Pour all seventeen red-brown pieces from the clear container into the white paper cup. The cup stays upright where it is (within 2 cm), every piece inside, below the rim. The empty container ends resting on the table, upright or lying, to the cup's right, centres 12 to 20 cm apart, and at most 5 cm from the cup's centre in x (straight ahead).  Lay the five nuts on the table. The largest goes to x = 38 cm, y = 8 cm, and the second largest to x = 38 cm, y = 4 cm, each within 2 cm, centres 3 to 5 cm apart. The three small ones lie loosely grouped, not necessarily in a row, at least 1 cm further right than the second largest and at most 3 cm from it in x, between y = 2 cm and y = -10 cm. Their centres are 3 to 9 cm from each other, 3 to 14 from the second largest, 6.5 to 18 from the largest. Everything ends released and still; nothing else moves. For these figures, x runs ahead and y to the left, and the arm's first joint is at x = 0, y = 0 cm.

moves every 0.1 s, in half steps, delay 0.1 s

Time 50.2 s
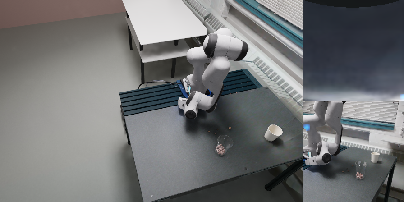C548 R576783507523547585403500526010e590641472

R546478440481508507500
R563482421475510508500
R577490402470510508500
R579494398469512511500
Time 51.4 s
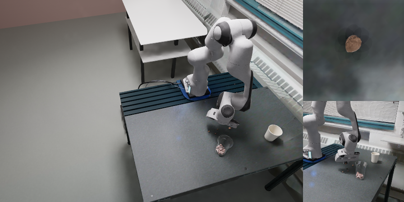C548 R617780451519591537412500547010e604630487

R523524461491506505500
R516522477493504504500
R507520489
R505516493
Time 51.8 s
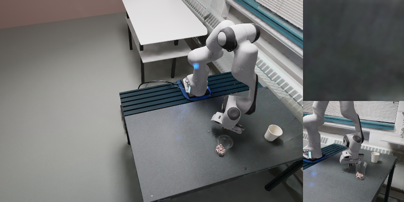C548 R622784443517594530413499550010e608634483

R503510498
R502506496
R502504499
hold
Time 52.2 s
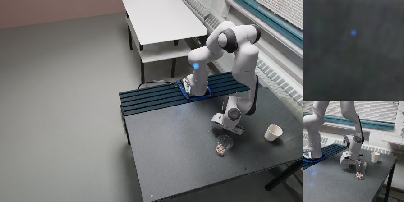C548 R623785443517594530414499550010e609635482

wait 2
R500502500500500500540
R499500498500500500540
R499478498499498498540
R497456502500498496533
